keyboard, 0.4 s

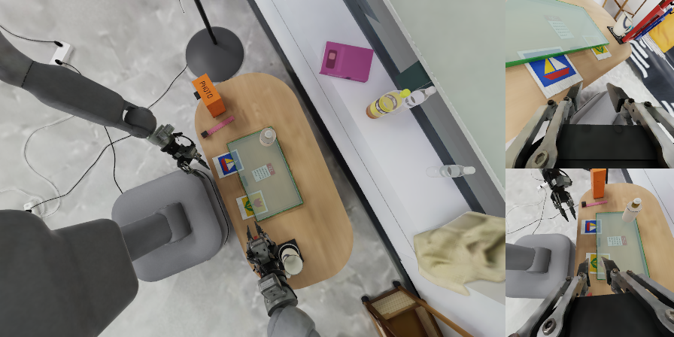R -2 609 -156, -28 80 53, 88 0 47, 25. L -205 761 32, 61 57 -55, -31 -47 -83, 47. Camera 841, 0 100 6, 100 0 0

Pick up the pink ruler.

L> a9 f5 w45 i6 e8 l2 x1
